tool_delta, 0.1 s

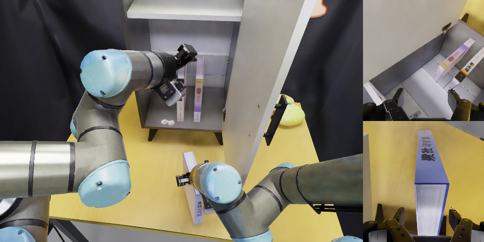R 43 670 393, -12 83 54, -97 0 -22, 70. L 5 364 552, 43 47 77, -69 73 -6, 70. Camera 908, 0 73 69, 100 0 0

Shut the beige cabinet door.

R494501483500500500499 L500500500500500500501
